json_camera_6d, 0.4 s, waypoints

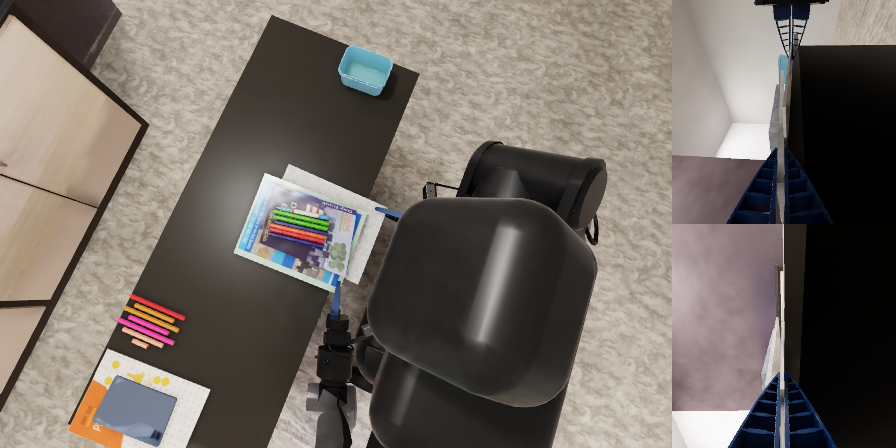R 116 -36 1004, -95 -30 6, 0 18 98, 3. L 5 158 967, 8 -99 10, 2 11 99, 6. Camera 984, 0 -18 -98
{"right": {"position": [0.116, -0.036, 1.004], "rotation": [0.309, -0.936, 0.169, 0.003, 0.179, 0.984], "gripper": 0.003}, "left": {"position": [0.005, 0.158, 0.967], "rotation": [0.996, 0.082, -0.033, 0.024, 0.106, 0.994], "gripper": 0.006}}

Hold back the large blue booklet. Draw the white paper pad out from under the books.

{"right": {"position": [0.161, -0.185, 1.026], "rotation": [0.308, -0.936, 0.169, 0.018, 0.183, 0.983], "gripper": 0.000}, "left": {"position": [0.006, 0.157, 0.966], "rotation": [0.996, 0.084, -0.033, 0.024, 0.103, 0.994], "gripper": 0.000}}
